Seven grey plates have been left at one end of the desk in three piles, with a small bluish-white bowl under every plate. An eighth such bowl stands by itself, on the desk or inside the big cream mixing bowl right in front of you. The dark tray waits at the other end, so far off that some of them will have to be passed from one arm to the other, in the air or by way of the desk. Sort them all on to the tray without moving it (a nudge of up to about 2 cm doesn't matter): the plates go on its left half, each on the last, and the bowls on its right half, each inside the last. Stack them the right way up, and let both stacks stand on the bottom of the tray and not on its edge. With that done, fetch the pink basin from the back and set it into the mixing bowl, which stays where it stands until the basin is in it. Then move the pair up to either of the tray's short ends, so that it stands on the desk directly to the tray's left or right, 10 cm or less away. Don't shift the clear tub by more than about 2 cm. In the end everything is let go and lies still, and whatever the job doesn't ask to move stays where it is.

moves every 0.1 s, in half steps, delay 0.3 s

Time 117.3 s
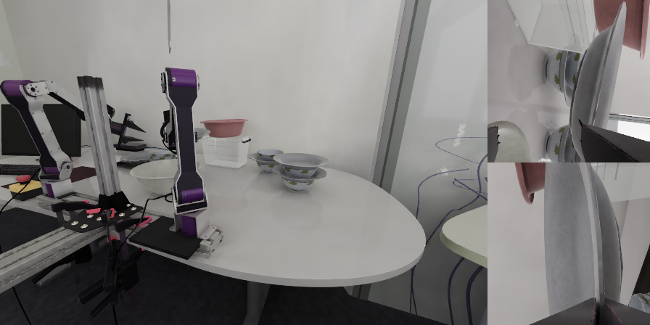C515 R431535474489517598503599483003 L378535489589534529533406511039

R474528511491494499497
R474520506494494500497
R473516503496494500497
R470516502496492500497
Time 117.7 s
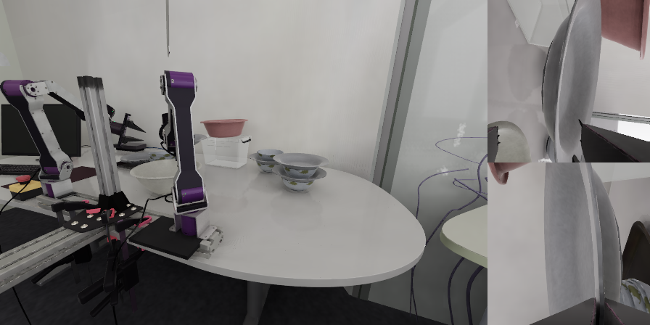C515 R426540477485523596504597477003 L378535489589534529533406511039

R474516500496492500497
R477514501496494500497
R478512500496494500497
R477512501496494500497
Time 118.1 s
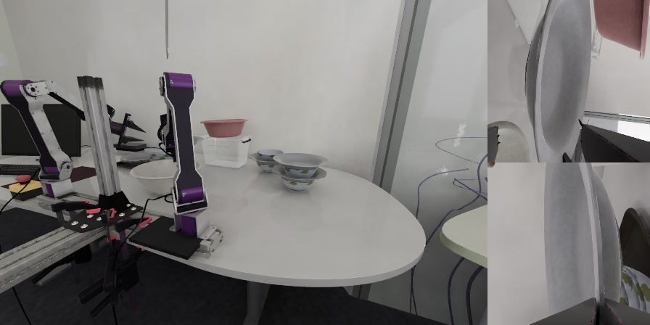C515 R422542478482525595505597476003 L378535489589534529533406511039

R479512502496496502497
R485510500
R490508498
R492508497
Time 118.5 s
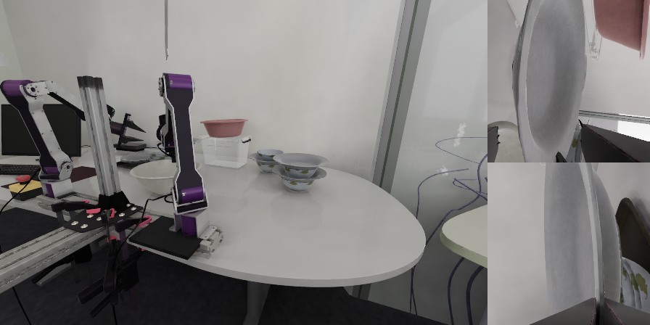C515 R420543478480527594506596474003 L378535489589534529533406511039

R493508499
R493506499
R493506499
R495504498
R496502500
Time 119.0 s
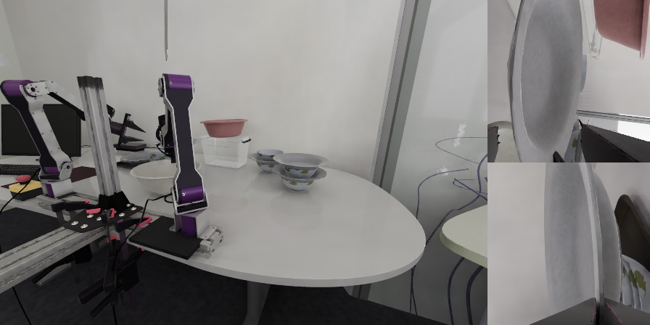C515 R419544479479527594506596473003 L378535489589534529533406511039

hold
hold
hold
hold
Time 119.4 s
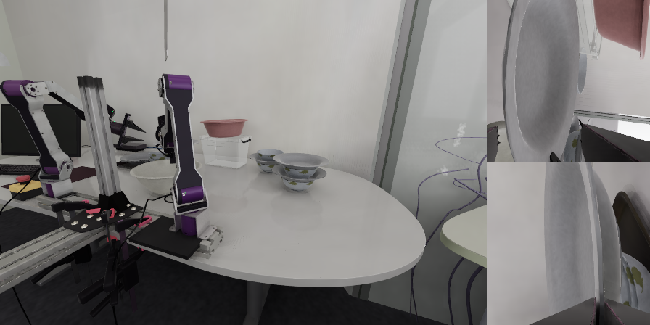C515 R418545478479528594506596473003 L378535489589534529533406511039

L518516506500500496500
L535530511501500493500
L545542509
L540542507
L533532506
L520520502500500500500
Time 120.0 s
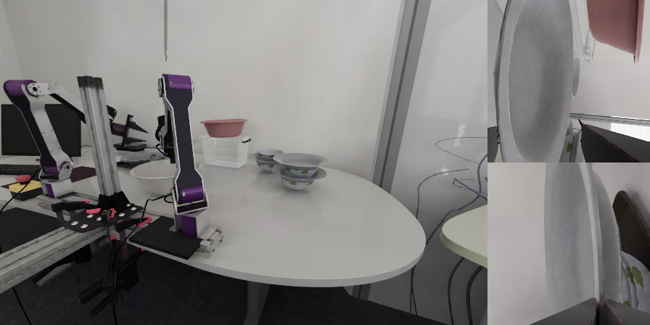C515 R418545478479528594506596473003 L381537491590531530530405509039

L518516501
L519514503
L519514503
L516514502
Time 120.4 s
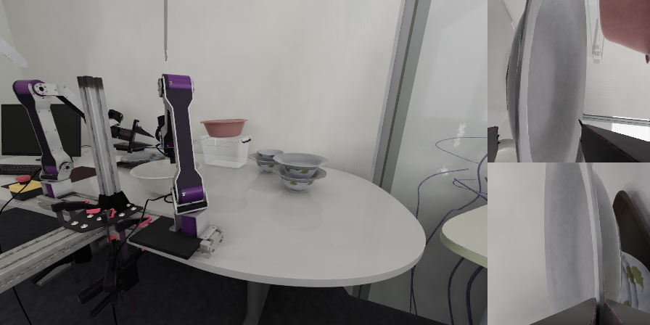C515 R418545478479528594506596473003 L386541493590531529530405509039

L516512502
L516512502
L516512502
L512510502
